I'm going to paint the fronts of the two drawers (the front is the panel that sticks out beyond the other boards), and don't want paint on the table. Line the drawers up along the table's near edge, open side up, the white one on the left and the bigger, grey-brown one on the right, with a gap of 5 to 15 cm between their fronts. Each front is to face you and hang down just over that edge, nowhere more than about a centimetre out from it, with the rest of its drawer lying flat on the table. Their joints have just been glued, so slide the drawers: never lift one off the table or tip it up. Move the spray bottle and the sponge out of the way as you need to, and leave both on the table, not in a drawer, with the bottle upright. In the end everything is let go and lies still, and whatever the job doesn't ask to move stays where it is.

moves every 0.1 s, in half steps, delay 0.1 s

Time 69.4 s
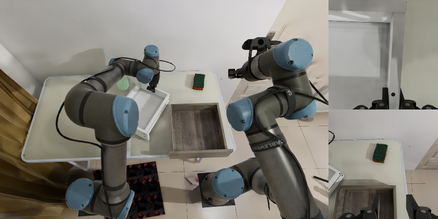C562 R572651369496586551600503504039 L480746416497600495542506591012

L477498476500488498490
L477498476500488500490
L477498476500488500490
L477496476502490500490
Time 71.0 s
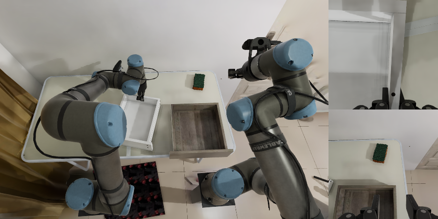C562 R572651369496586551600503504039 L462746400499600495513505599012

L470498483502488500490
L470498483500486500490
L470498483500488500490
L472498483500488498490
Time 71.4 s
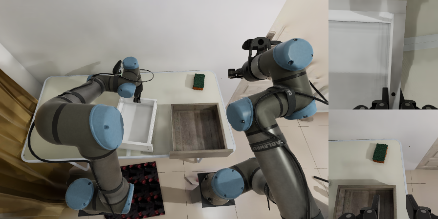C562 R572651369496586551600503504039 L457746397499600495505505600012

L472498483500488498490
L472498483500486498490
L475498480500488500490
L477498478500490500490
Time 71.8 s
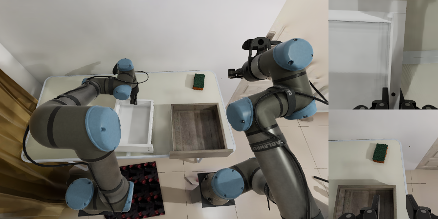C562 R572651369496586551600503504039 L452746394500600495497505600012

L479498477500492500490
L479498478502492500490
L484498483
L490498484
